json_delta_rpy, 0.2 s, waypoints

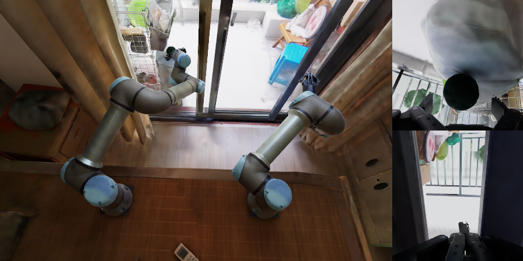R 777 -727 125, 96 -13 26, 14 99 0, 0. L 972 146 76, 80 32 -50, -44 89 -15, 87. Camera -176 -17 1057, 48 -1 -88, 2 -100 2

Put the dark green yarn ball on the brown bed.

{"right": {"position": {"x": -1.0, "y": -0.5, "z": 0.2}, "rotation": {"roll": -0.1, "pitch": 0.6, "yaw": 0.3}}, "left": {"position": {"x": 37.2, "y": 14.9, "z": -24.4}, "rotation": {"roll": 0.6, "pitch": 0.1, "yaw": -0.4}}}
